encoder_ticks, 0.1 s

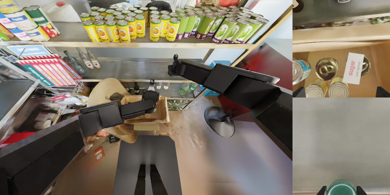R joints -58 24 79 -66 -76 -41 45, 713 -183 -237, 45 -2 -89, -1 -100 1, 26. L joints 33 -10 -77 92 31 69 -65, 514 -7 -268, 48 -5 -87, -11 -99 0, 64. Torso joints 66. Base. Camera 217 25 244, 49 0 -87, 1 -100 1
1387,2321,2944,1302,1183,1578,2560,26,2427,1939,1172,3097,2402,2827,1313,64,66,0,0,2048

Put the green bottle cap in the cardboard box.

1407,2345,2948,1209,1190,1520,2560,20,2432,1900,1171,3146,2402,2813,1308,65,66,0,0,2048
